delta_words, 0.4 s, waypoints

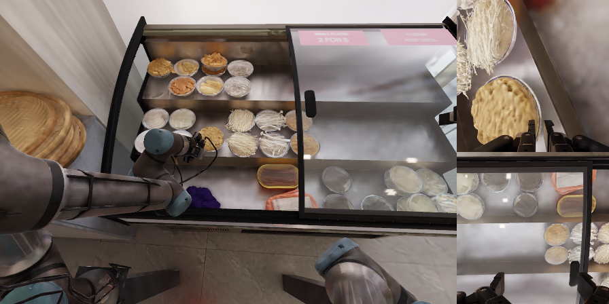R 458 306 240, 0 89 47, -100 -2 4, 88. L -144 725 432, 23 87 43, -41 49 -77, 14. Camera 798, -2 87 50, 100 2 0

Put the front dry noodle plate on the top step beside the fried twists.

L right 6 down 40 away 18 tipaway 0 open 1
